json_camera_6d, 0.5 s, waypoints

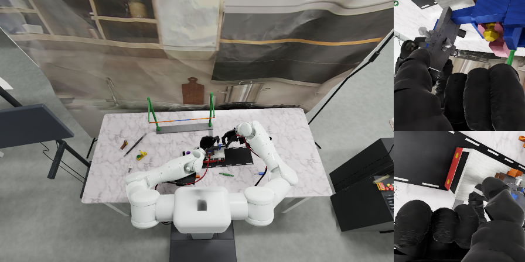R 180 91 1376, -57 80 18, 6 25 -96, 16, tips 7 -149 194, -5 -159 184, -12 -132 120, 20 -127 119, 24 -145 107. L 139 85 1354, 88 19 44, -7 -85 52, 20, tips -9 143 207, -5 165 192, -15 134 118, 3 130 110, 11 131 104. Camera 1382, -2 -52 -85
{"right": {"position": [0.180, 0.091, 1.376], "rotation": [0.821, 0.536, 0.195, 0.062, 0.255, -0.965], "gripper": 0.016, "thumb": [0.007, -0.149, 0.194], "index": [-0.005, -0.159, 0.184], "middle": [-0.012, -0.132, 0.120], "ring": [0.020, -0.127, 0.119], "little": [0.024, -0.145, 0.107]}, "left": {"position": [0.139, 0.085, 1.354], "rotation": [-0.474, 0.487, 0.734, -0.072, -0.852, 0.518], "gripper": 0.020, "thumb": [-0.009, 0.143, 0.207], "index": [-0.005, 0.165, 0.192], "middle": [-0.015, 0.134, 0.118], "ring": [0.003, 0.130, 0.110], "little": [0.011, 0.131, 0.104]}}

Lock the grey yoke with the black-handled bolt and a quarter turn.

{"right": {"position": [0.180, 0.090, 1.375], "rotation": [0.812, 0.494, 0.312, 0.076, 0.440, -0.895], "gripper": 0.000, "thumb": [0.006, -0.149, 0.194], "index": [-0.005, -0.160, 0.184], "middle": [-0.012, -0.132, 0.120], "ring": [0.020, -0.127, 0.119], "little": [0.024, -0.145, 0.107]}, "left": {"position": [0.139, 0.084, 1.354], "rotation": [-0.479, 0.486, 0.731, -0.066, -0.851, 0.521], "gripper": 0.000, "thumb": [-0.010, 0.143, 0.207], "index": [-0.005, 0.165, 0.192], "middle": [-0.015, 0.134, 0.118], "ring": [0.003, 0.130, 0.109], "little": [0.011, 0.131, 0.104]}}
